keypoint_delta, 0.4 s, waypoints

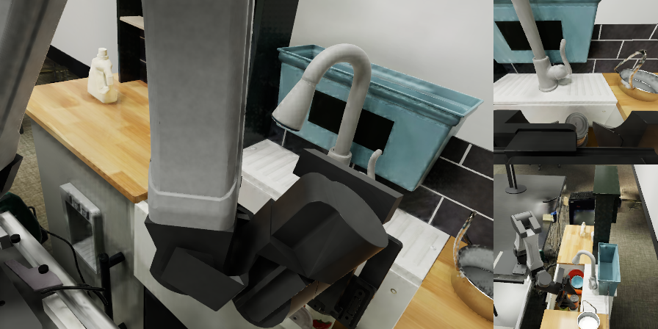R 153 327 316, 63 32 71, 75 1 -66, 70. Camera 442, 8 52 85, 99 -15 0

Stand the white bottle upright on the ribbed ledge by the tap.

R484449497490492507501493506
